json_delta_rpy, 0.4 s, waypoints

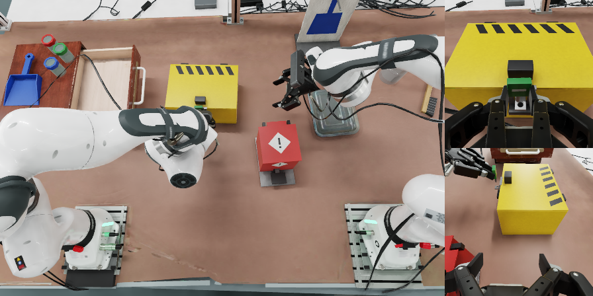R 455 -149 171, 7 70 -71, 99 -10 0, 88. L 399 128 164, 85 -3 -52, -4 -100 -2, 30. Camera -39 5 1038, 32 4 -95, -1 -100 -5

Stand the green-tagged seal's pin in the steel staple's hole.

{"right": {"position": {"x": 0.1, "y": -0.1, "z": -0.1}, "grip": 0.99}, "left": {"position": {"x": 2.6, "y": -2.7, "z": -1.4}, "rotation": {"roll": -1.3, "pitch": -1.6, "yaw": -1.0}, "grip": 0.00}}
